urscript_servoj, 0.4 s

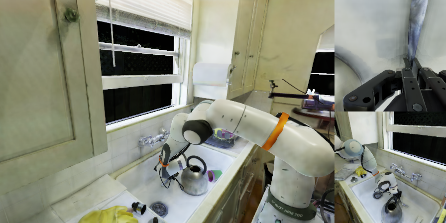R joints 17 73 -23 -93 30 174 66, 648 -135 -155, 20 -28 -94, 98 13 17, 9. Camera 5 631 621, 64 -72 -28, -74 -67 2
servoj([0.2962, 1.2791, -0.4073, -1.6275, 0.5313, 3.0428, 1.1489])
rq_move(228)

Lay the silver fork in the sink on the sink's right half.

servoj([0.2993, 1.2821, -0.4137, -1.6285, 0.5421, 3.0389, 1.1603])
rq_move(152)
